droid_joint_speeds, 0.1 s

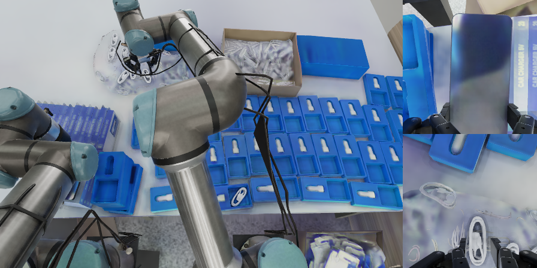R joints 110 -39 57 -108 -90 -1, 705 173 59, 0 0 -100, -36 93 0, 37. L joints 87 -111 139 -118 -90 4, 302 343 123, 0 0 -100, 12 99 0, 77. Camera 24 -38 849, 44 -2 -90, -1 -100 1

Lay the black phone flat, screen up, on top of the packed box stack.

[0.00, 0.01, 0.01, -0.02, 0.00, 0.00, 0.58, 0.00, 0.05, 0.05, -0.10, 0.00, 0.00, 0.58]
